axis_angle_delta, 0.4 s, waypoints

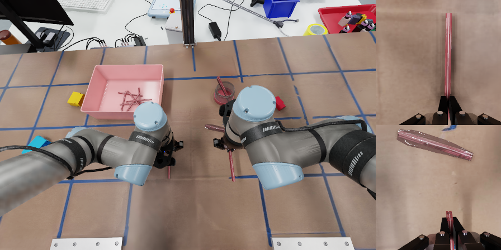R 400 -137 87, 0 0 -100, 1 -100 0, 7. L 420 93 17, 0 0 -100, -1 100 0, 5. Camera 221 -17 704, 41 4 -91, -2 -100 -5

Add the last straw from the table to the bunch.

right position: 0.0 0.0 0.0; gripper: 0.3
left position: -0.2 0.0 -0.3; rotation: 0.40 0.91 0.02 0.2; gripper: 0.0
